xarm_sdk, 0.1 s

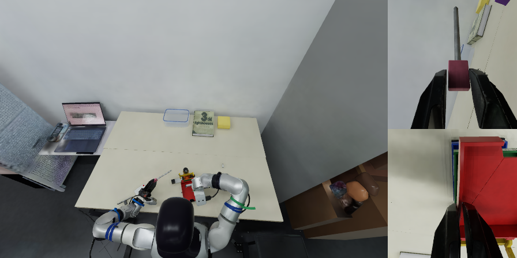R 239 -55 126, 19 5 -98, -24 97 0, 2. L 275 191 119, 85 -52 11, -5 -28 -96, 19. Camera -48 -63 1021, 62 3 -79, 2 -100 -2
right.set_servo_cartesian([239.3, -55.2, 126.3, -180.0, 11.4, -166.1])
right.set_gripper_position(25)
left.set_servo_cartesian([274.9, 190.5, 118.9, -83.7, -15.4, -123.2])
left.set_gripper_position(203)

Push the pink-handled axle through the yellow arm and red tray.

right.set_servo_cartesian([239.4, -55.2, 126.0, -180.0, 11.4, -166.1])
right.set_gripper_position(0)
left.set_servo_cartesian([271.1, 182.2, 113.9, -85.8, -8.6, -127.8])
left.set_gripper_position(0)
